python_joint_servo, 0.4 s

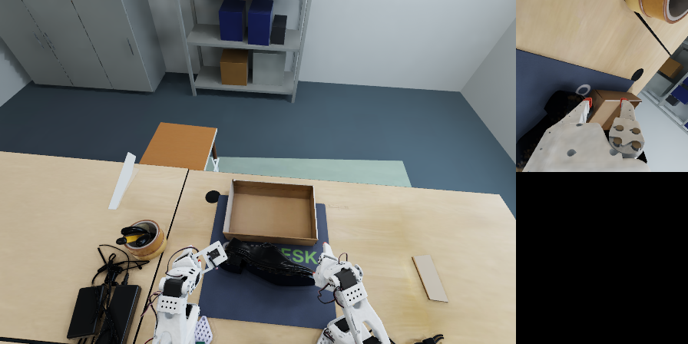R joints -31 -42 12 94 -39, 148 -123 121, 37 13 -92, -90 27 -33, 70. L joints -1 -68 35 83 37, 150 194 118, 63 -1 -77, 66 52 54, 35. Camera -76 33 766, 63 2 -78, 7 -100 3
right.servo_j([-0.545, -0.737, 0.214, 1.636, -0.682])
right.gripper.move(0.070)
left.servo_j([-0.015, -1.187, 0.618, 1.448, 0.640])
left.gripper.move(0.035)

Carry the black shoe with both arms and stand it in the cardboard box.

right.servo_j([-0.714, -0.647, 0.112, 1.701, -0.822])
right.gripper.move(0.069)
left.servo_j([0.006, -1.119, 0.518, 1.499, 0.729])
